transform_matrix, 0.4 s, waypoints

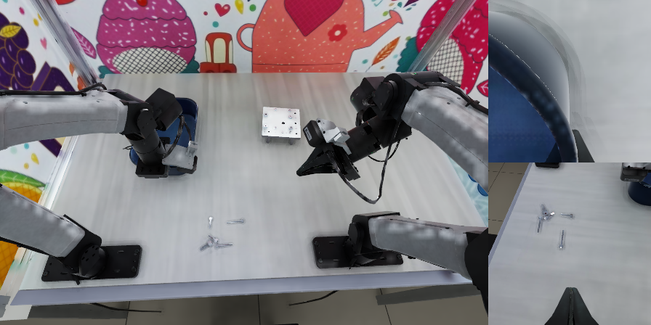R 125 -157 174, -15 78 -61, 99 17 -2, 0. L 217 170 31, 6 1 -100, -100 4 -6, 3. Camera -123 -12 609, 53 -5 -85, -5 -100 3
right matrix: -0.086 0.986 -0.146 0.125 0.604 0.168 0.779 -0.157 0.793 -0.021 -0.609 0.174; gripper: 0.000
left matrix: -0.039 -0.997 0.065 0.217 -0.999 0.039 0.007 0.170 -0.009 -0.064 -0.998 0.031; gripper: 0.003

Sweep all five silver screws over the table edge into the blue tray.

left matrix: -0.028 -0.996 0.081 0.218 -1.000 0.028 0.000 0.171 -0.002 -0.081 -0.997 0.093; gripper: 0.000
